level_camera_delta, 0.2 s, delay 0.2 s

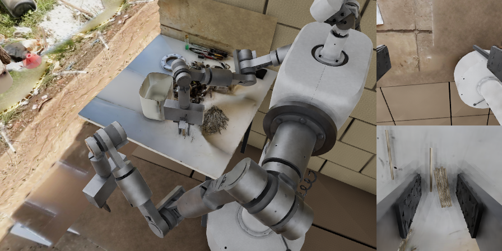R -16 1081 848, 0 100 1, -98 0 20, 33. L -256 992 481, 1 100 1, 48 -2 88, 94. Camera 1096, 0 78 63, 100 0 0

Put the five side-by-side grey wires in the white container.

R498502501500500500497 L500500500500500500500
